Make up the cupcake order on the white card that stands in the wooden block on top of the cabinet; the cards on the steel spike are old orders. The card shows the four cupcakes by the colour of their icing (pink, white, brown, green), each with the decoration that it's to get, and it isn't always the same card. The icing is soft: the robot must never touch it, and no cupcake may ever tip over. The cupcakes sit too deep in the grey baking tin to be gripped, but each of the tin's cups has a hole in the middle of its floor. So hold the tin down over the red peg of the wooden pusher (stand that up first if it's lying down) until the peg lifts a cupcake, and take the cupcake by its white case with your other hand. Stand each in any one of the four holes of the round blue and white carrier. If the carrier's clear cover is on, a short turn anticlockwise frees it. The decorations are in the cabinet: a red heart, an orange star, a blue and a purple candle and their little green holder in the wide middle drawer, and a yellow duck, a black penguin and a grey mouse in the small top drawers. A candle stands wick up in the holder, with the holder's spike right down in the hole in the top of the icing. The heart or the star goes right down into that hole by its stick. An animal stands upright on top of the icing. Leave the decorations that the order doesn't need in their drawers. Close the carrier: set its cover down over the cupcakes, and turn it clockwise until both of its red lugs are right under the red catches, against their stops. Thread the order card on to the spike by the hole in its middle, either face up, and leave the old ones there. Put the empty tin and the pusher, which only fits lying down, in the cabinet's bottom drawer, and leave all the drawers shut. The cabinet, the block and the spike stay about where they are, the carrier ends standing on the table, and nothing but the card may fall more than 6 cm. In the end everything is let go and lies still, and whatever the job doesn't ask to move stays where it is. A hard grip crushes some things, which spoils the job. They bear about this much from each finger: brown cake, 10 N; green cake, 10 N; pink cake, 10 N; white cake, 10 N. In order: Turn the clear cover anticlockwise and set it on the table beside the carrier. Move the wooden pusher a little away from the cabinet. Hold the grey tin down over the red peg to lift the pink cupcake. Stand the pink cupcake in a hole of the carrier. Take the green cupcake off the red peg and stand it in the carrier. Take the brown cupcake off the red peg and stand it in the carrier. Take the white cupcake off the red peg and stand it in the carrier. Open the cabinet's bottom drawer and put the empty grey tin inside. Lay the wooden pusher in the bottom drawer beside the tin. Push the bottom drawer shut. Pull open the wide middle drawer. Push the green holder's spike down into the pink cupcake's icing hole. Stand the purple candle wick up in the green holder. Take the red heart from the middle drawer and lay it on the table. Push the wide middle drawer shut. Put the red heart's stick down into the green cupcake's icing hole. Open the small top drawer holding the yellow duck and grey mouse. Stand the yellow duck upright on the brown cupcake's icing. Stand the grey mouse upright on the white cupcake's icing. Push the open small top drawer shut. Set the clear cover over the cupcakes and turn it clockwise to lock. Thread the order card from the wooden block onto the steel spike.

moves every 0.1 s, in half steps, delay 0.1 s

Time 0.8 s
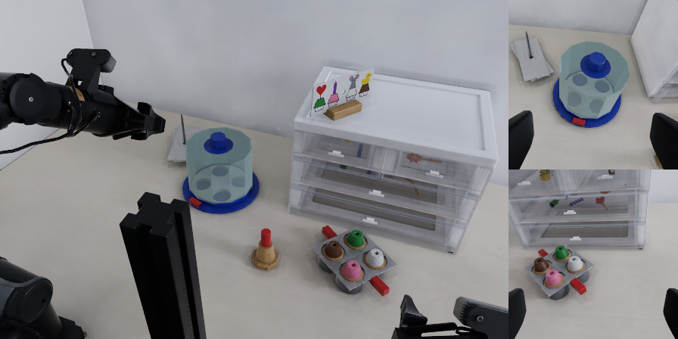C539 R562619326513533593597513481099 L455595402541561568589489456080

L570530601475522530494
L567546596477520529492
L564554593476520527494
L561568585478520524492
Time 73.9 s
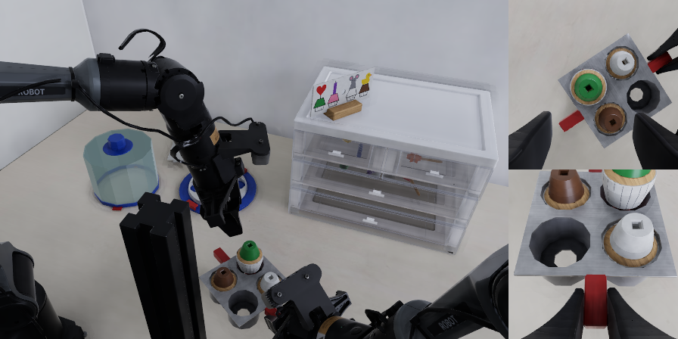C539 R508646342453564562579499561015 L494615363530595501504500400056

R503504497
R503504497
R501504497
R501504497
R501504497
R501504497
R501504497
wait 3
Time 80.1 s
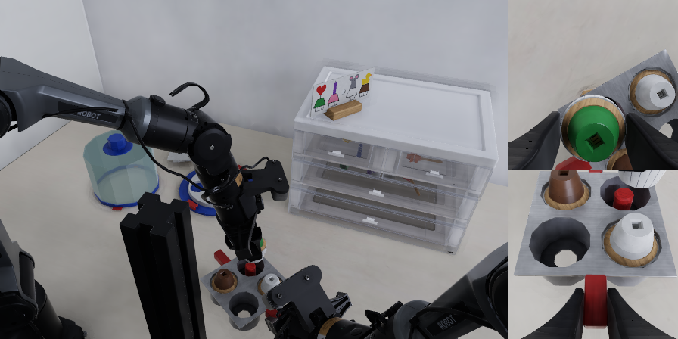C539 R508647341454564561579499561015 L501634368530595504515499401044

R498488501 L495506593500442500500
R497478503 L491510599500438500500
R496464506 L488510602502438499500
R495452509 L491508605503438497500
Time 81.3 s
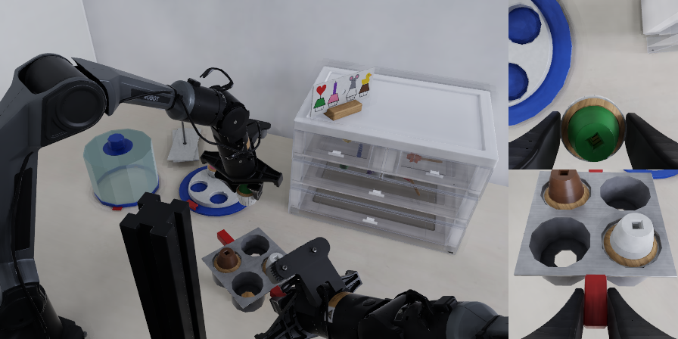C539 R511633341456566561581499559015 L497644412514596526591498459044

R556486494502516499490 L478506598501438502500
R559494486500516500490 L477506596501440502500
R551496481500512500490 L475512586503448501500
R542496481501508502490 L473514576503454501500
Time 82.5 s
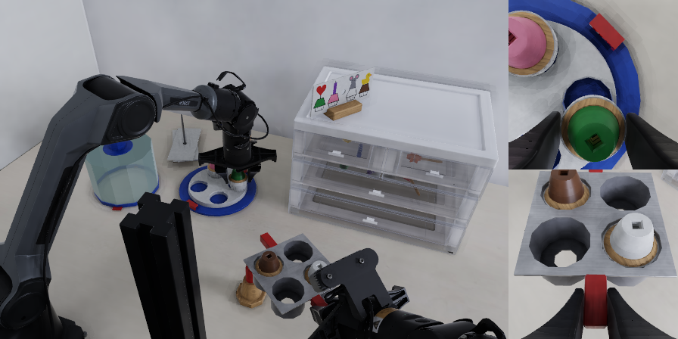C539 R524632336464567565587499549015 L491655435498596527600500508044

R502492504 L493492514
R502494504 L493492514
R499496503 L493492514
L494492511
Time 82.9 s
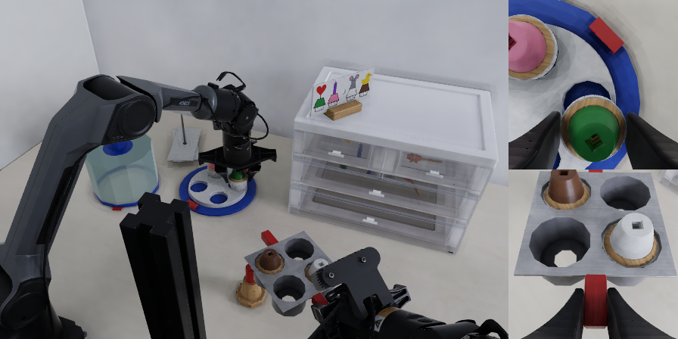C539 R524632336464566566587499549015 L491655435498596528600500508044

L499492507
L502492506
L503492503
L503494501
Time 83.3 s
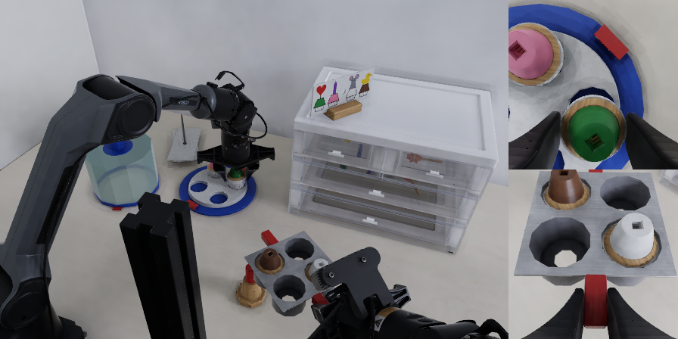C539 R524632336464566566587499549015 L490655436498596529600500509044

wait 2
L501498502
L500500504
L500500504
L496502502
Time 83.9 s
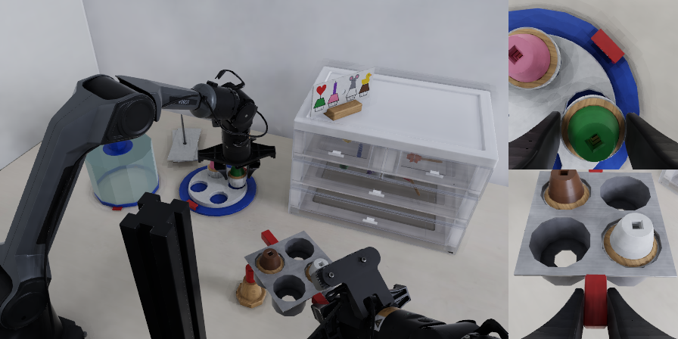C539 R524632336464566566587499549015 L491654437498595530600499509044

L496504500
L496506500
L497506499
L497506499
L497504499
L497504499
hold
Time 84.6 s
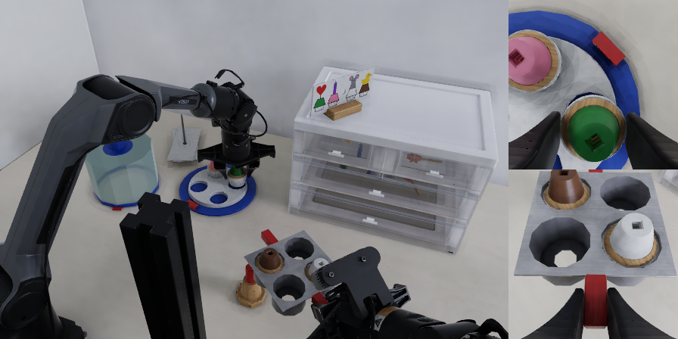C539 R524631336464566566587499549015 L491655437498595530600499509044

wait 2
L499502498
L500504500
L500508500
L500510500
L500512500
L500512500
L503510501
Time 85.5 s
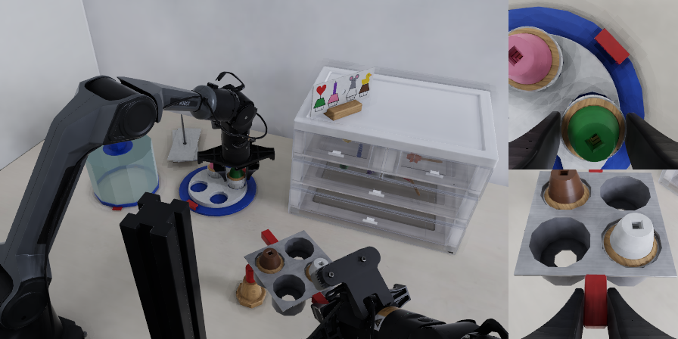C539 R524631336464566566587499549015 L490656437498596529600500509044

L500510500
L500508500
L500506500
L500506500
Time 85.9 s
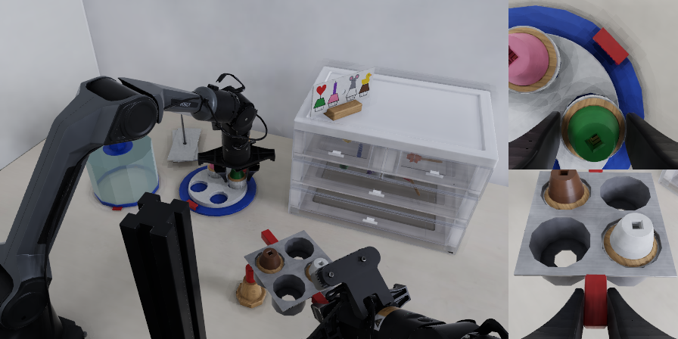C539 R524631336464566566587499549015 L491657437498596529600500509044

L500504500
hold
hold
hold
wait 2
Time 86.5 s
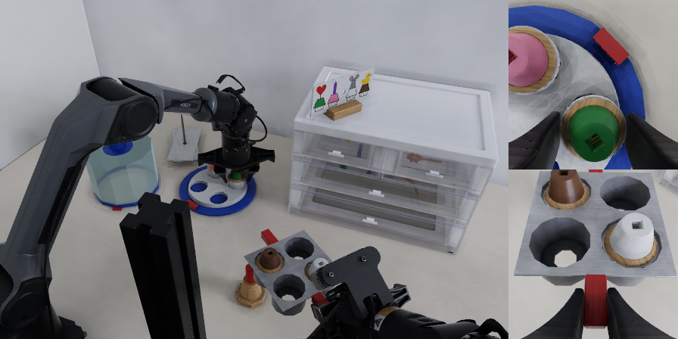C539 R524631336464565566587499549015 L491657437498596529600500508044

hold
L499500498500500500514
L500500500500500500513
L500500500500500500507
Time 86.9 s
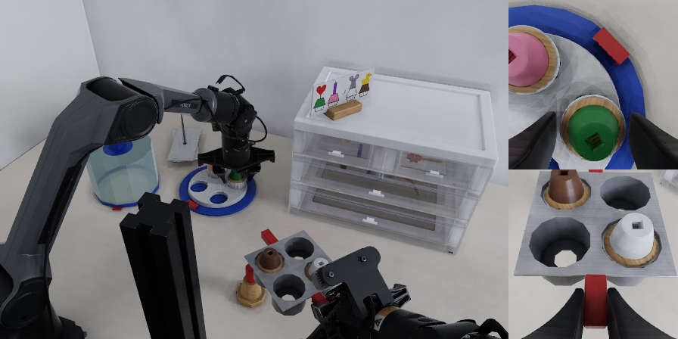C539 R524631336464565566587499549015 L491657437498596529600500508052

hold
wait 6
L500472494
L500446489
L498428475500512500500
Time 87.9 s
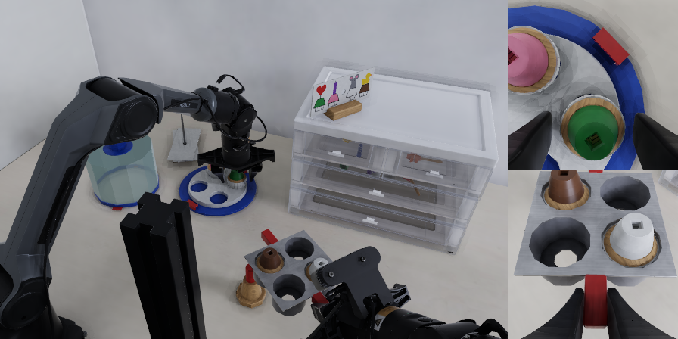C539 R524631336464565566587499549015 L491656437498595530600499509056

L499424460500522500500
L501436435500542500500
L506450415500558500500
L510458403502572499500
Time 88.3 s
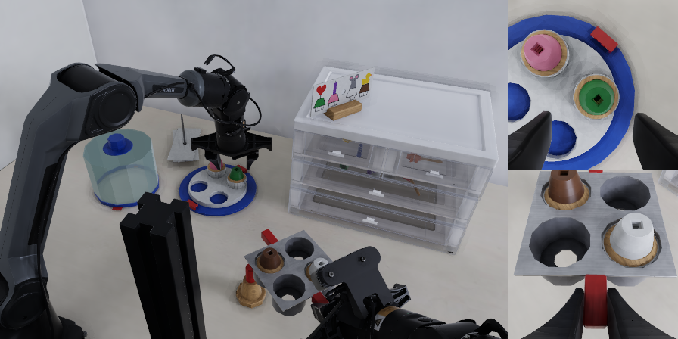C539 R524631336464565566587499549015 L489644431502595531600499496056

L515460399503578497500
L516458396505582496500
L516458396504582494500
L516458396506584493500
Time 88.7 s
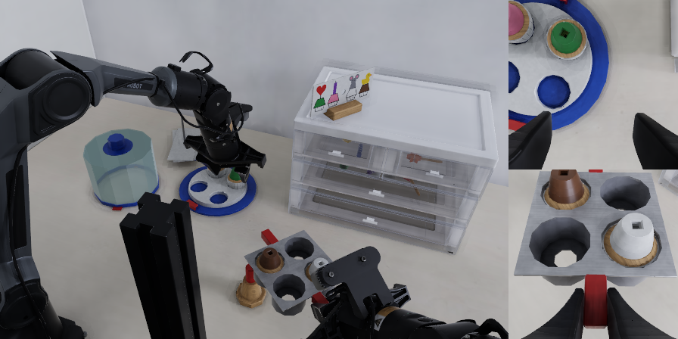C539 R524631336464565566587499549015 L489637415516595528589498455056

L515458394506584493500
L515458394506584493500
L512460393505582496500
L512460391505582496500
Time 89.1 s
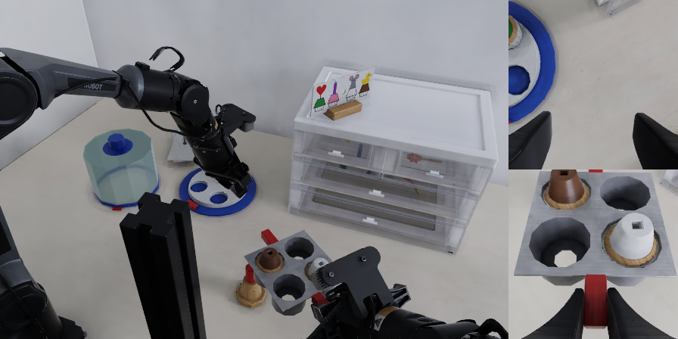C539 R524631336464565566587499549015 L491630399530593520559498420056

L507462387501584497500
L504462384501584497500
L503462382501584497500
L503466391501578497500
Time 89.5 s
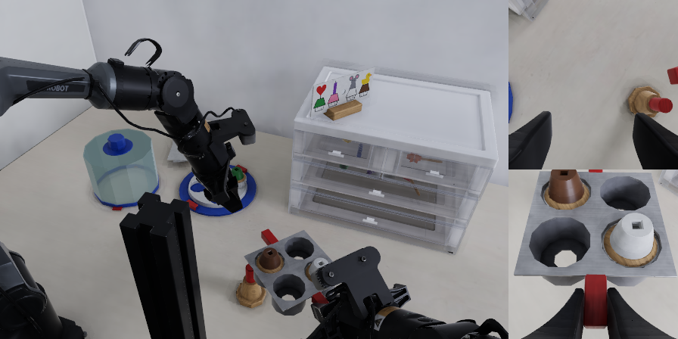C539 R524631336464565566587499549015 L492623383539592507518500402056

L502468400499572498500
L500476420497554499500
L500482437497540499500
L502486462497524499500
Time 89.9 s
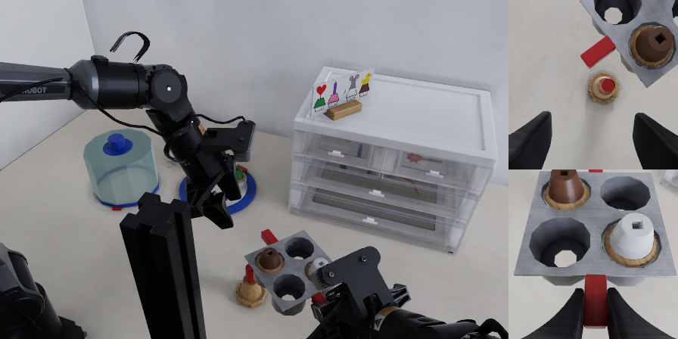C539 R524631336464565566587499549015 L492619369540592494482501402056

L503492477497512499500
L505492485497506499500
L505492487
L504492490
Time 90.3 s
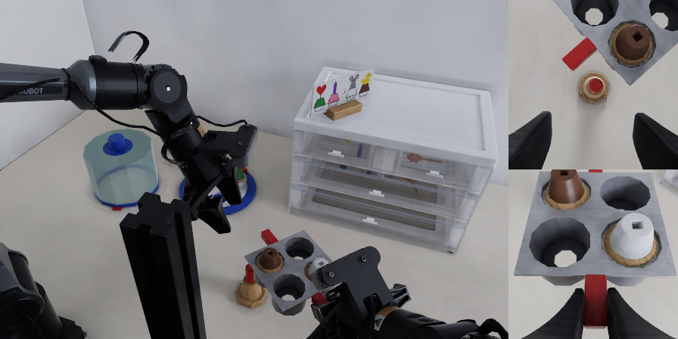C539 R524631336464565566587499549015 L491618367539592492476501403056

L504492490
L503492492
L502494495
L501498497
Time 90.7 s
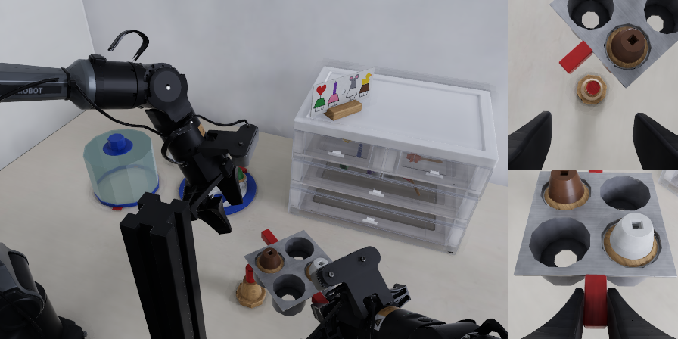C539 R524631336464565566587499549015 L492617366539591491475501403056

L501500497
hold
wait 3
R497494529504502498490
R496488554508506499490
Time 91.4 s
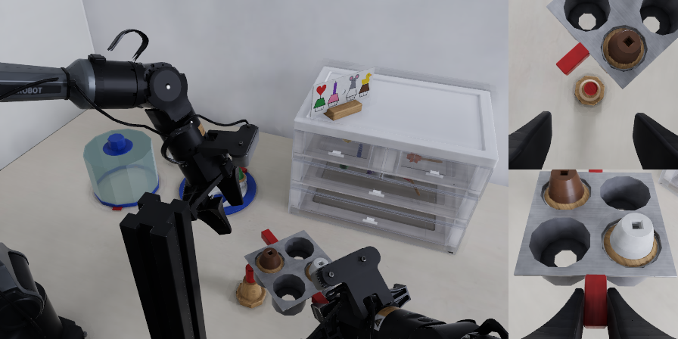C539 R524631337464565566587499549015 L492617365539591490475500403056

R496484558508506499490
R493490551505502502490
R489496541
R492500529
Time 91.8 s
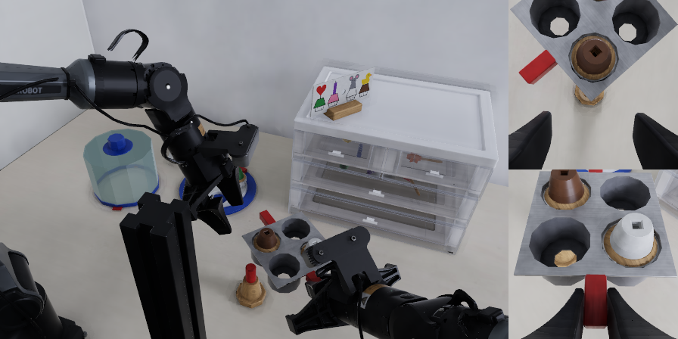C539 R523629345466563569588497547015 L492617365539591490475500403056

R490506517499496503490
R487510510497494503490
R487516505495496504490
R490518502
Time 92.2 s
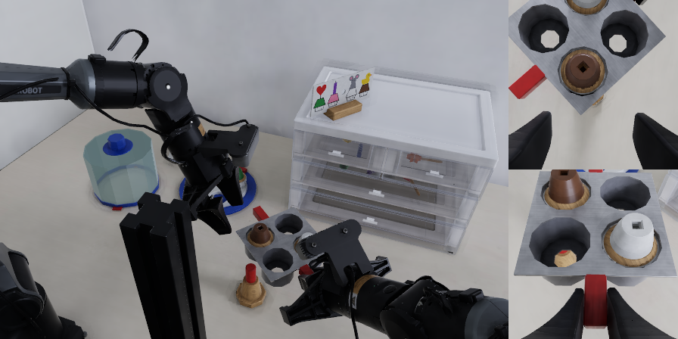C539 R520631348463563568587498549015 L492617365539591490475500403056

R494516500
R497518499
R498522496
R500522494
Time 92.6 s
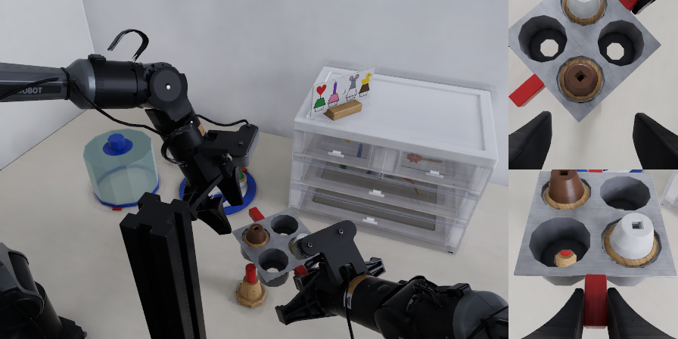C539 R519632349462563568587499549015 L492617365539591490475500403056

R501518493
R501516493
R501514493
R501512493
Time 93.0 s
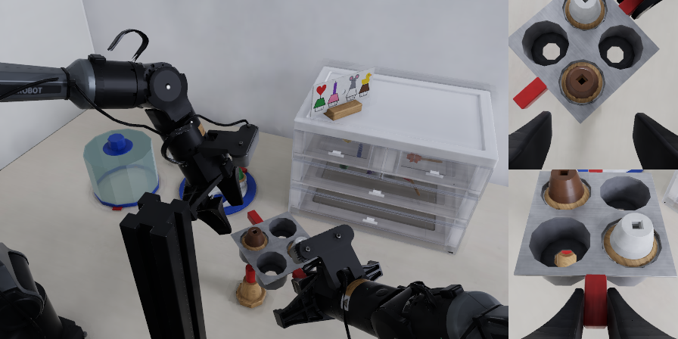C539 R518634349462563568587499549015 L492617365539591490475500403056

R504510494
R504510494
R504510494
R503510492
R502508495
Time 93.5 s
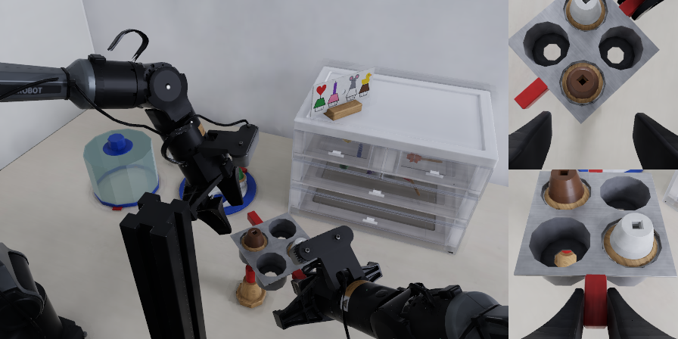C539 R518634348462563568587499549015 L492617365539591490475500403056

R501506497
hold
hold
hold
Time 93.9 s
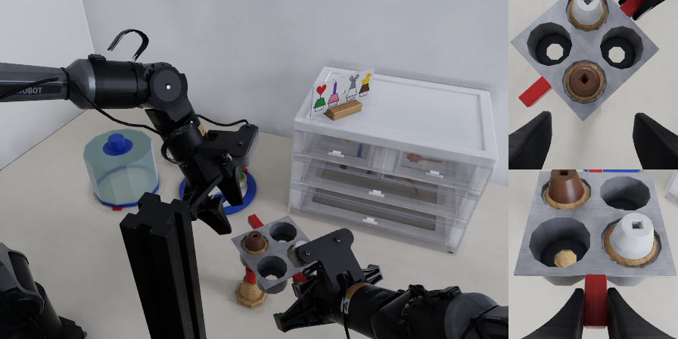C539 R519635348463564567587500549015 L492617365539591490475500403056

hold
R498506496
R496510495
R496510495
R496512495
R494512496
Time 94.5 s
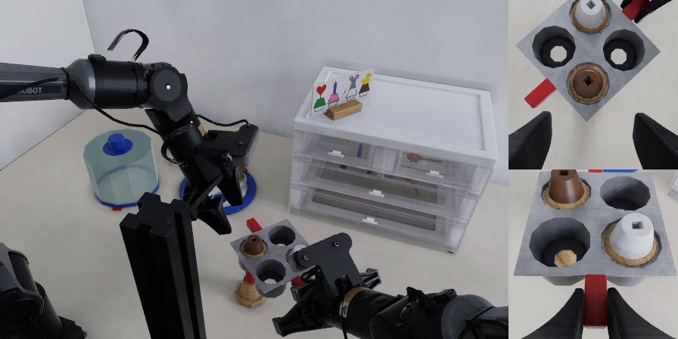C539 R518637347463564567587500549015 L492617365539591490475500403056

R497508497
R497506497
R498504496
hold
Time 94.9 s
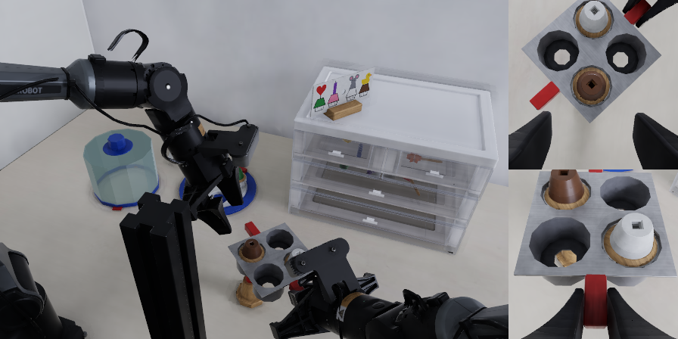C539 R517638346462564567587500549015 L492617365539591490475500403056

hold
hold
hold
hold
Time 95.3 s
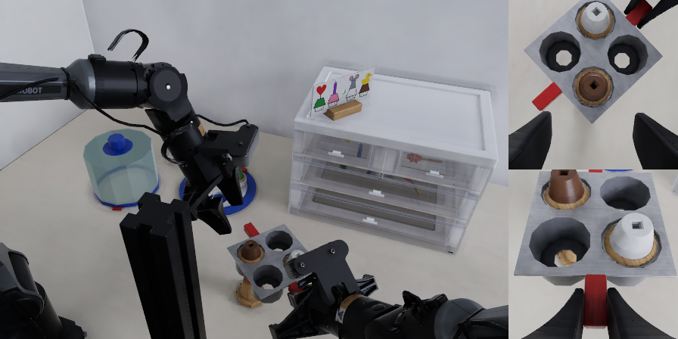C539 R517638346462564567587500549015 L492617366539591490475500403056

R500506500
R500512500
R500512500
R498512501
